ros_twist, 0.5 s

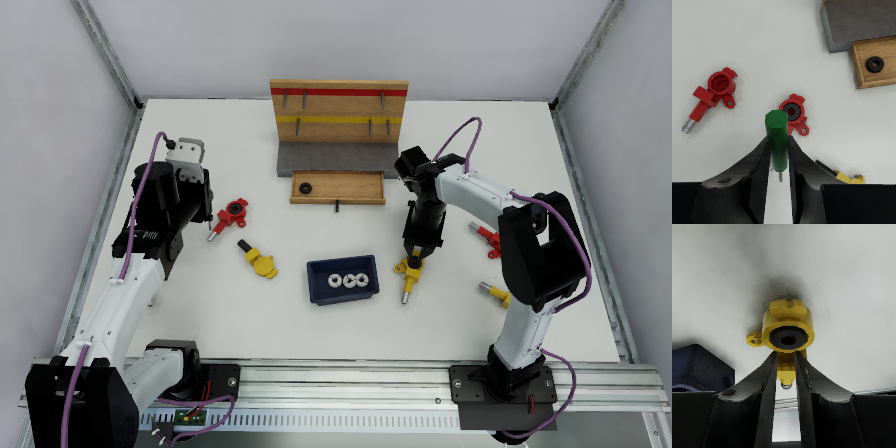R 259 -153 46, -1 0 -100, -28 -96 0, 14. L 330 279 175, 88 -13 -47, -15 -99 -1, 15. Camera -174 16 938, 50 0 -87, 1 -100 0

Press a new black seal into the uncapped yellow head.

right_twist: {linear: {x: 0.007, y: -0.006, z: -0.017}, angular: {x: 0.00, y: 0.01, z: -0.06}}
right_gripper: {position: 0.013}
left_twist: {linear: {x: 0.000, y: 0.000, z: 0.000}, angular: {x: 0.00, y: 0.00, z: 0.00}}
left_gripper: {position: 0.000}
